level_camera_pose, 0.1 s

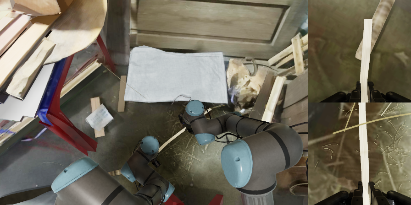R 175 1290 391, -1 100 0, 60 0 -80, 13. L -18 1281 222, 0 100 -1, -62 0 79, 15. Camera 1311, 0 92 39, 100 0 0
R544822348499600500560500420013 L495820305500600499438500579015

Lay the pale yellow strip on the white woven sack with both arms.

R539821344498600499560500420000 L491819302499600499438500578000
